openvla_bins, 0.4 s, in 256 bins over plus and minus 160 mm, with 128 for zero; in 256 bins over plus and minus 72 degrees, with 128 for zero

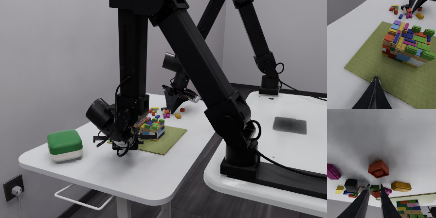R 28 5 1150, -32 94 9, 60 27 -75, 19. L -105 100 882, 0 25 97, 100 -2 1, 0. Camera 409, 0 -94 -34

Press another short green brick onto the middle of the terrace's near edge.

128 128 128 128 128 128 59 128 128 128 128 128 128 0
